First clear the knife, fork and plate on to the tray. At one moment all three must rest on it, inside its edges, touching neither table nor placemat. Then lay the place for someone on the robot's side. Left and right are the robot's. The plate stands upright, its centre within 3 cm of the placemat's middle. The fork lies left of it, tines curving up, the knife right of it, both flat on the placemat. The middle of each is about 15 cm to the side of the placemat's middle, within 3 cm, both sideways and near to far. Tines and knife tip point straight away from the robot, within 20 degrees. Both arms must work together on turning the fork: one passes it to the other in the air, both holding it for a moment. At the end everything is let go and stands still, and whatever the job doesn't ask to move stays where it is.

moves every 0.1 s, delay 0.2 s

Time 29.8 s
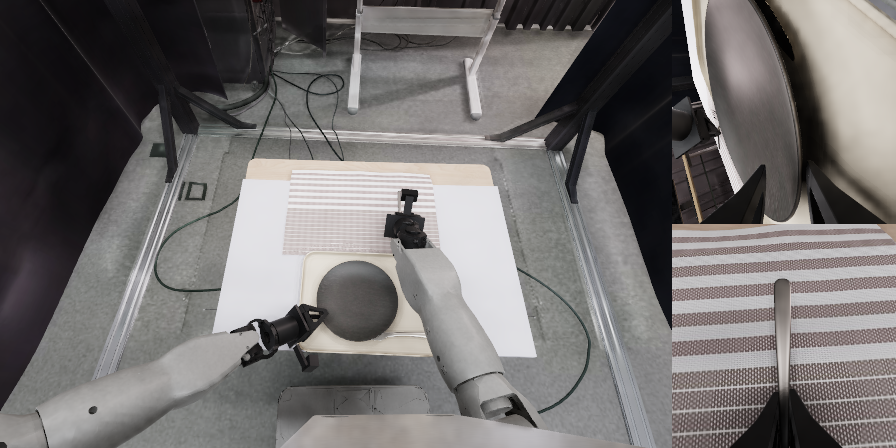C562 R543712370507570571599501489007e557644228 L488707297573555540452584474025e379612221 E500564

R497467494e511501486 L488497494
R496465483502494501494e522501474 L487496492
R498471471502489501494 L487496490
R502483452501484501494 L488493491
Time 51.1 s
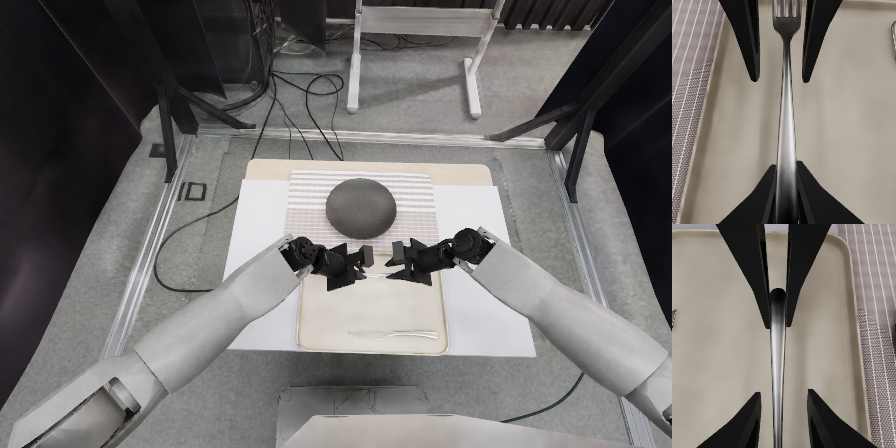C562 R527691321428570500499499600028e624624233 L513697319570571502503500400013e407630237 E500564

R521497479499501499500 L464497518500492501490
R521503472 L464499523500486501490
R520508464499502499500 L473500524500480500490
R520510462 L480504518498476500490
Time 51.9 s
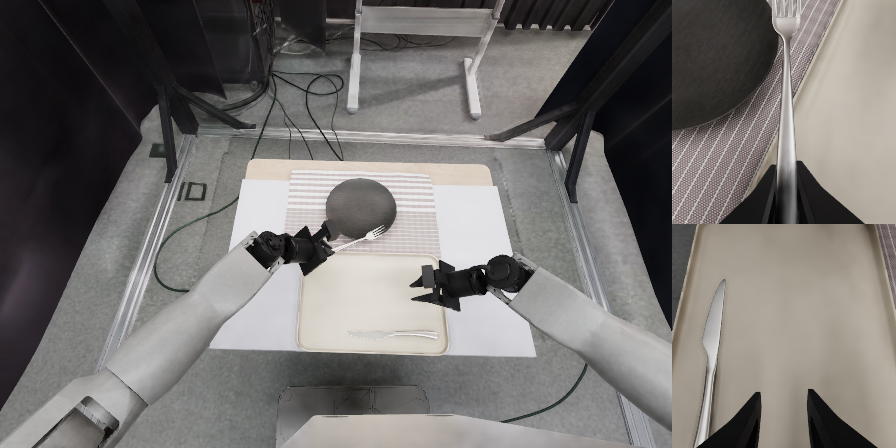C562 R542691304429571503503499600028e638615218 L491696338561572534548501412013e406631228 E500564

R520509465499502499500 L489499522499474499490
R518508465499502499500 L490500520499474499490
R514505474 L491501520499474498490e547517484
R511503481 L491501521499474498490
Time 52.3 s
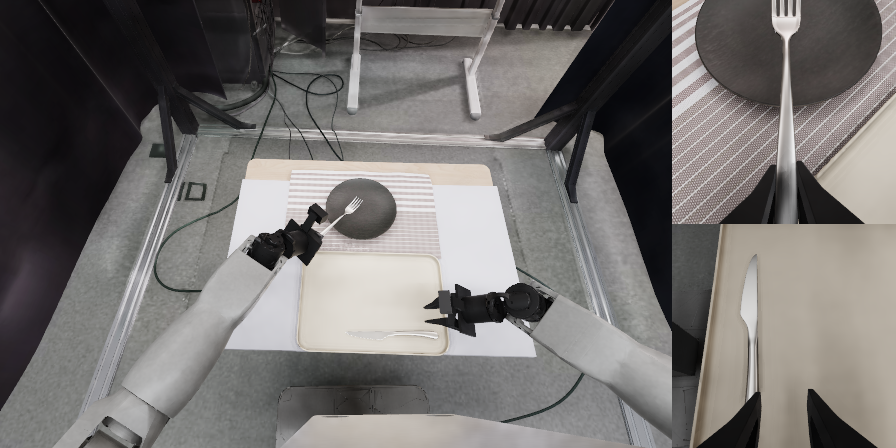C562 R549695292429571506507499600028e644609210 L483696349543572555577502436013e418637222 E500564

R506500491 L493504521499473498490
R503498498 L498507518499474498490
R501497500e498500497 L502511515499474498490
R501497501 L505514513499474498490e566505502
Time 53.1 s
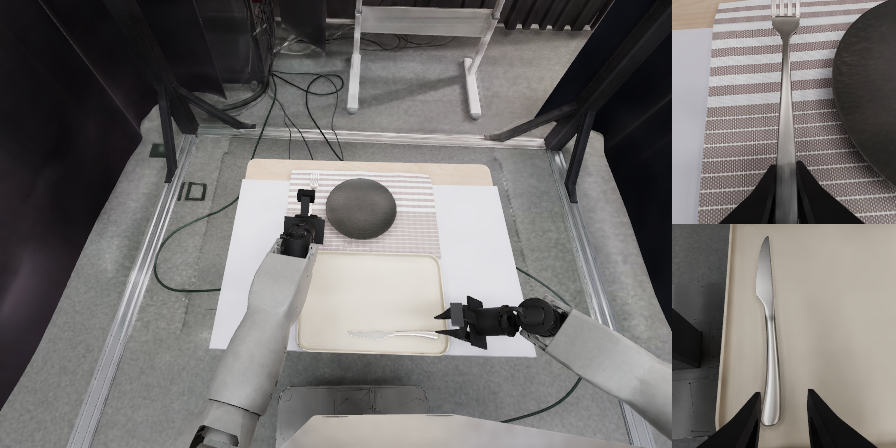C562 R553696288430571506508499600028e646605207 L477703362502573569600501496013e453645219 E500564

L496496503
R501498501 L496497502
L497496503
L498496502
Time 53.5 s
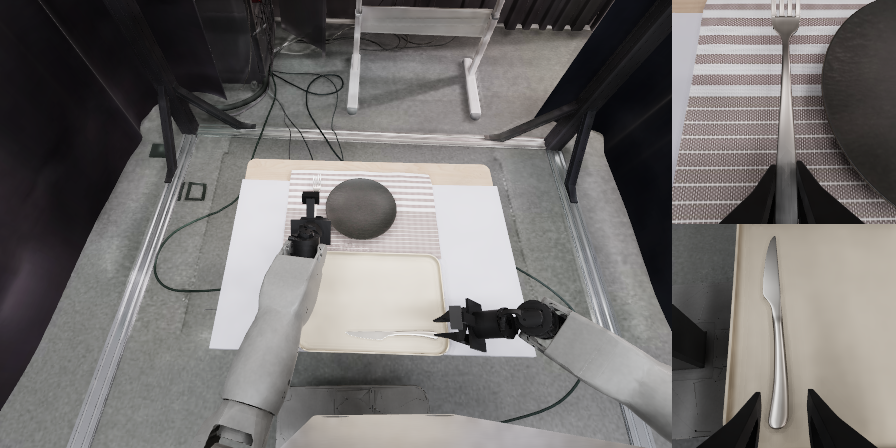C562 R553696288430571506508499600028e646605206 L479704362503573568600499497013e457645219 E500564

L499497501
L499498500
hold
hold
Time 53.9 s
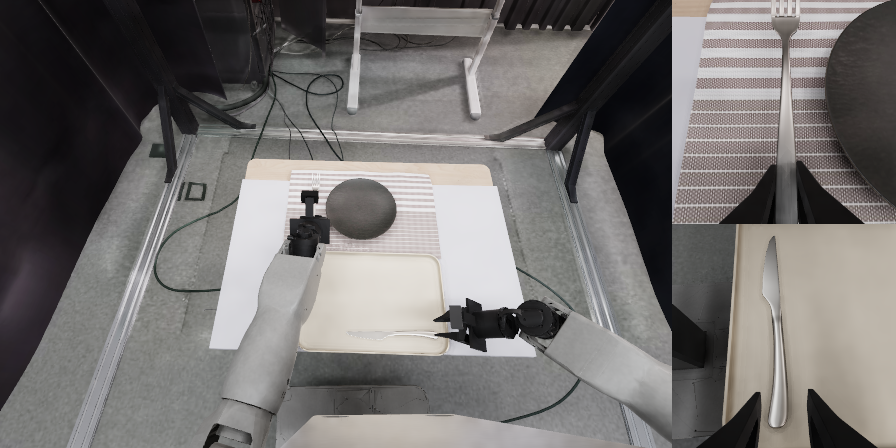C562 R553696288430571506508499600028e646606206 L479703362502573569600500497013e457645220 E500564

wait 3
R496503499 L499501501
R493507499 L498503502
R485516500499499501500 L497507504
R479524500499498501500 L496511505
R479526502 L497511505
R481521507501499501500 L498509504
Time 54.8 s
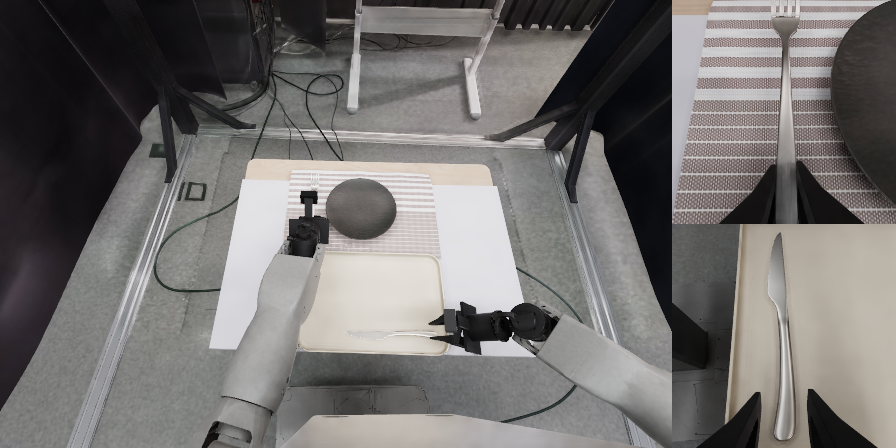C562 R549703285430571503505501600028e642610206 L478706363502573569600500497013e457645221 E500564

R489517506 L499507503
R495514506 L501506502
R498508504 L501504501
R501505504 L502502501
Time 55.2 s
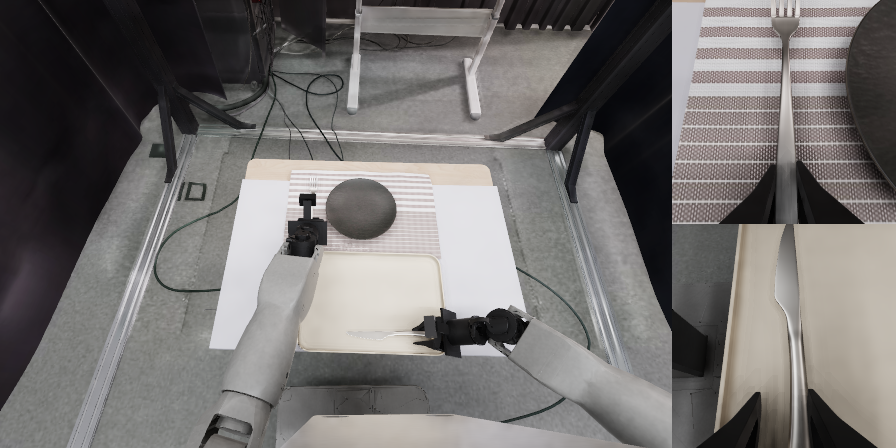C562 R542711285429570502504501600028e636617207 L476710364502573569600500498013e457645222 E500564

R500501503500500500471 L502500501500500500516
R501500503500500500471 L502498501500500500516
R502500504501501499484 L503497501500500499514e496498502
R502500503501501499487 L503498500e496498502
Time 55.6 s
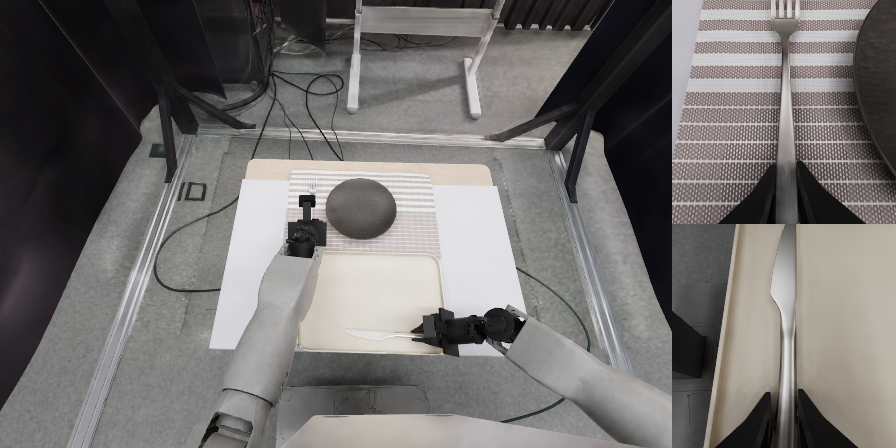C562 R543712286428570502503501600014e635618208 L476711364501573569600500498025e456645223 E500564

R502500503501501499487 L501498501
R502500503501501499487 L500498501
R502500502 L502498500
R502494502 L502496499
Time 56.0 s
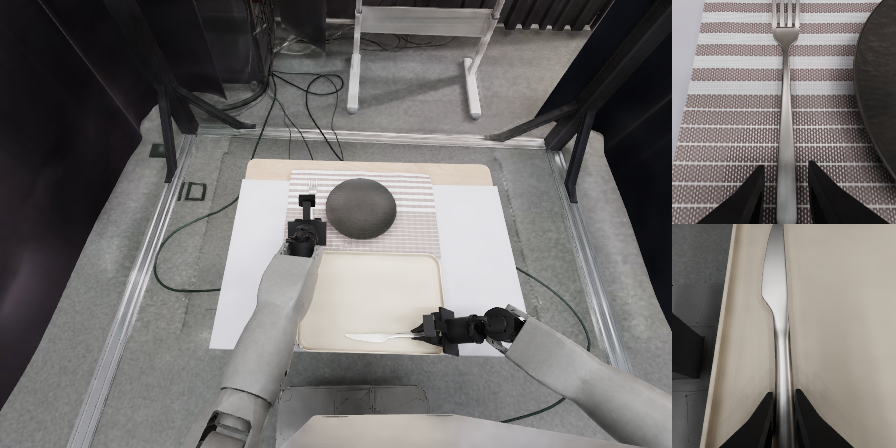C562 R543712286428570502503501600014e635618208 L476711364501572569600500498027e456645223 E500564

R502488501 L501493498
R500475501 L500486497
R500465501499500500490 L500480496
R501464512500506501490 L499479493
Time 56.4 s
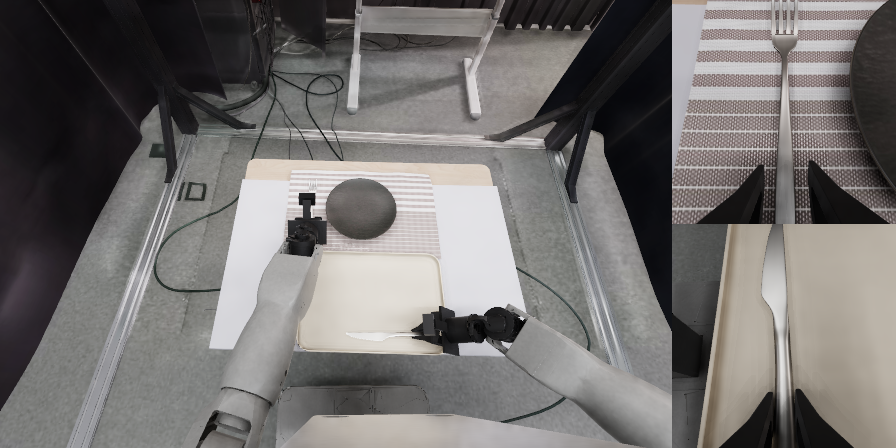C562 R543710287430571503504500600014e636617208 L477708365502572570600500498027e456645223 E500564

R502471519500512501490 L498481491
R502483529500519502490 L493481489501500500500
R500489535499523502490 L490481489503500500500
R499492540499525502490 L485483485504500500500
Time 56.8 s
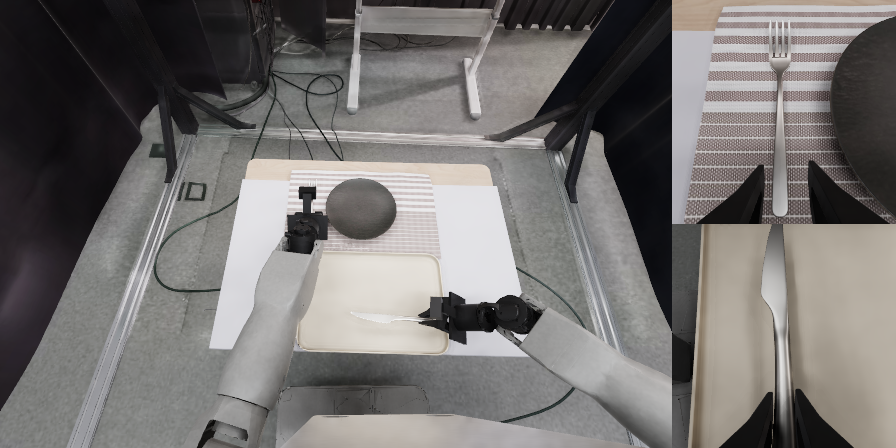C562 R547699296432572515521499598014e638615207 L477699364502571571600499497027e454645219 E500564

R496492541499525503490e469524488 L483485483504500500500
R497493542500526503490e464527488 L482484482504500501500
R496494542500527503490 L483483483504500500500
R496496540499526503490 L484482483505500500500
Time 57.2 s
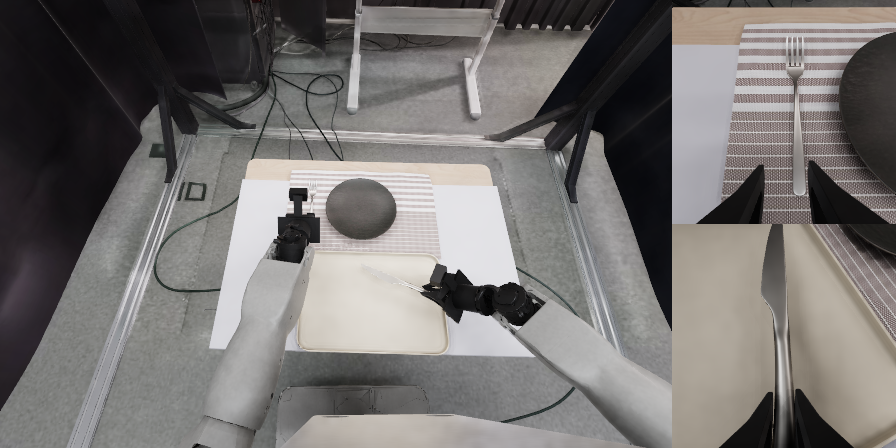C562 R549696316443571541555497583014e629622204 L471692359502567574600500497027e450645212 E500564

R496497539499525503490 L483483483505500500500
R495498537500524504490 L484485483505500500500
R494497524500515503490 L490491489
R494498525500516503490 L491491489502500500500
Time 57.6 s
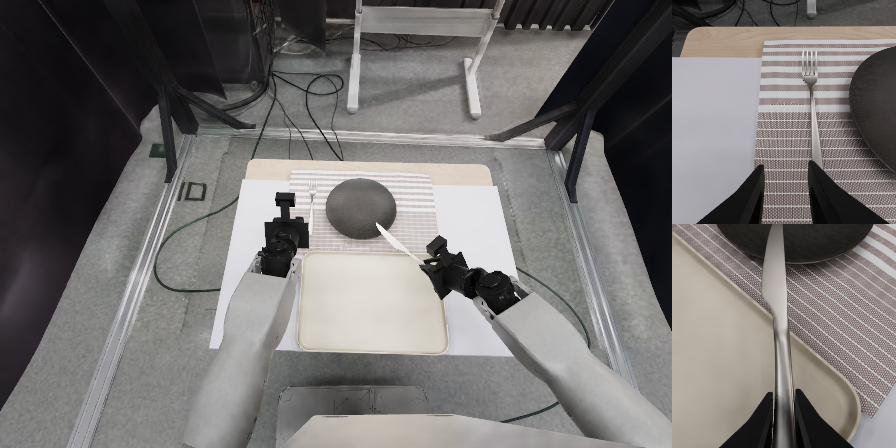C562 R551697331461571558582498558014e614632202 L465685354502561579600500498027e445644204 E500564

R500497536501522502490 L493491491
R504496546502528502490e434522513 L493489493503500499500
R494497548501529504490e423522520 L495496494
R493499548501531504490e417518527 L498500495
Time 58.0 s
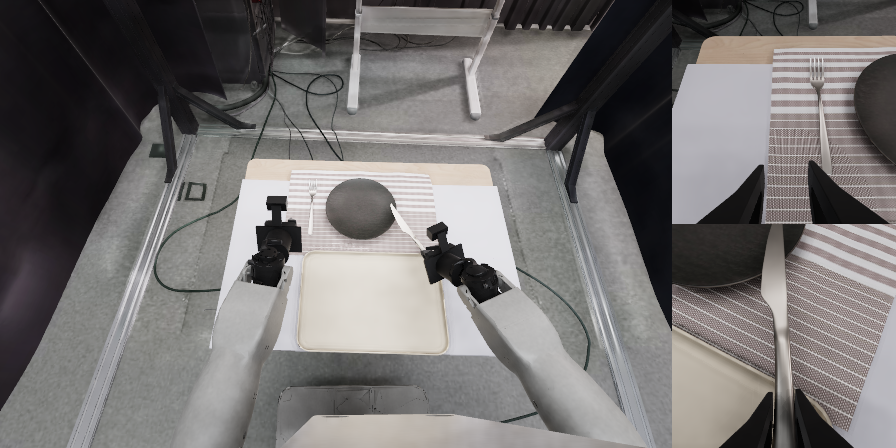C562 R555699342478571567594497534014e597639204 L462681351502558582600500498027e443644200 E500564

R495502548501529504490e421513532 L501500497
R496503549501528503490e425509538
R496505541501521503490e444504535
R492505531501513503490e463501528
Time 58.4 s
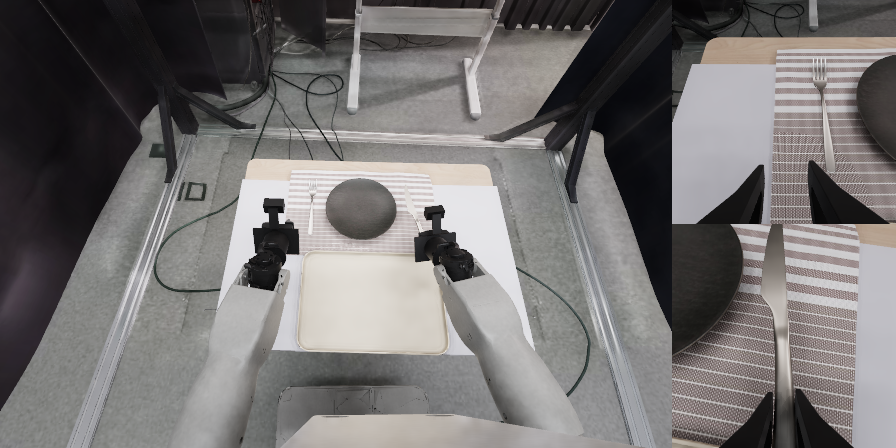C562 R555701354498571570600497506014e577644210 L461682350502558582600500498027e442643199 E500564

R488499517501504503490
R493495506
R503494503
R503495502
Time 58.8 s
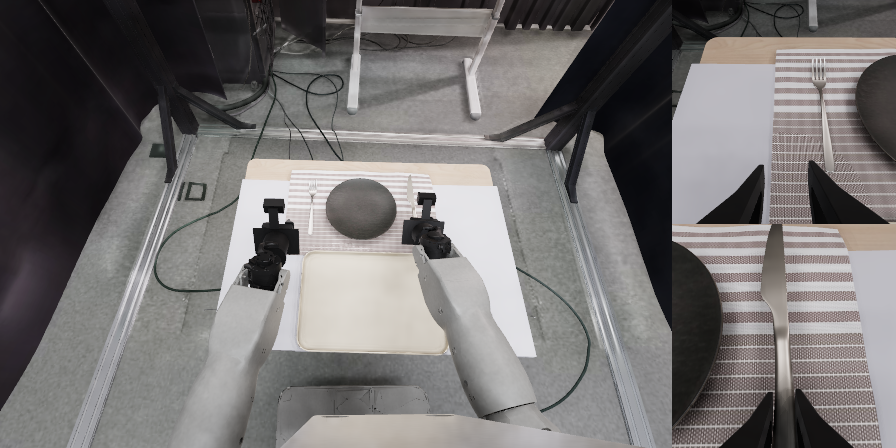C562 R551703362504571570600500495014e566645218 L461682350502558582600500498027e442643199 E500564

R501496501
R500496501
R499496501
R500497501
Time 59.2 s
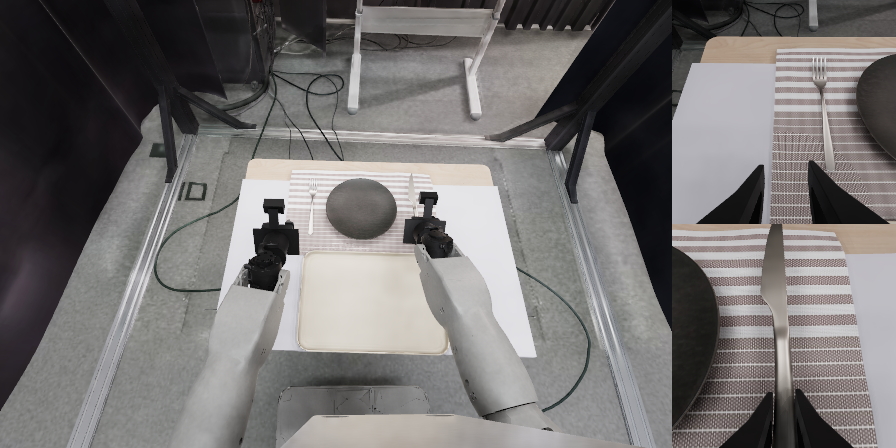C562 R552703362504571571600500494014e566645218 L462682350502558582600500498027e442643199 E500564

R500497500
R500498500
hold
hold
hold
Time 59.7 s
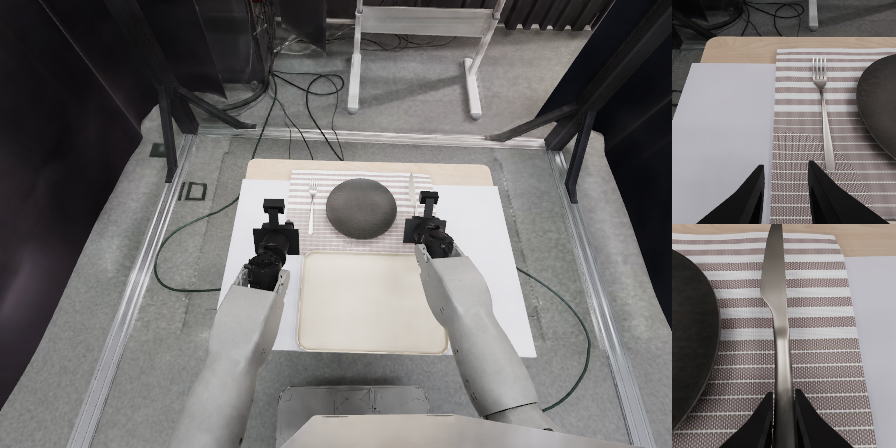C562 R552703363504570571600500494014e566645218 L462682350502558582600500498027e442643199 E500564

R499502500
R499506501
R498511502
R497517502
R497516501
R497510504
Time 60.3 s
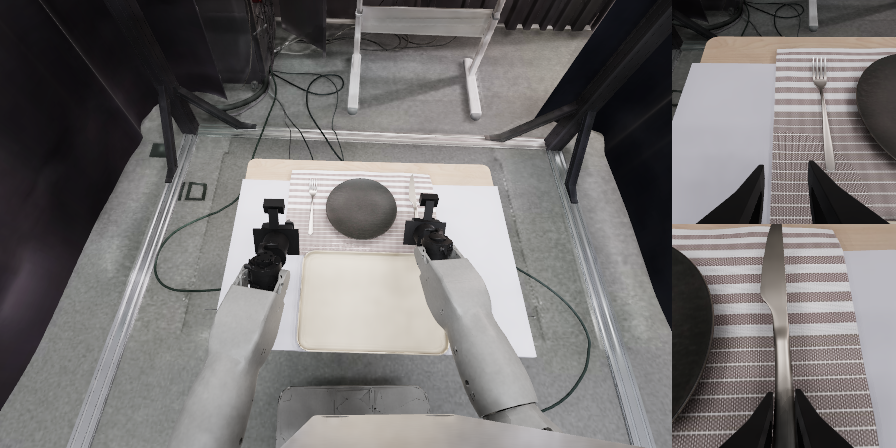C562 R553708362505571571600500493014e566645219 L462682350502558582600500498027e442643199 E500564

R497505504
R498501504
R498499503500499500517
R498497502500499500517
